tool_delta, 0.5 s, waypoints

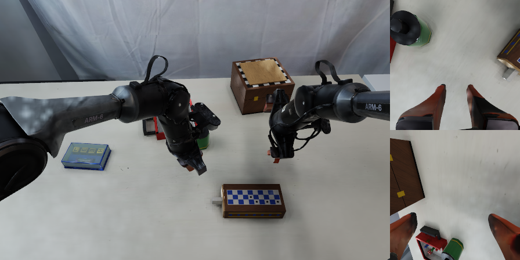R 185 497 451, -10 87 48, 0 48 -88, 99. L -30 513 374, 12 99 10, 53 2 -84, 29. Camera 592, -2 73 68, 100 3 0

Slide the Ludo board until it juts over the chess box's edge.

R526377554544504490501 L490420501511502451501
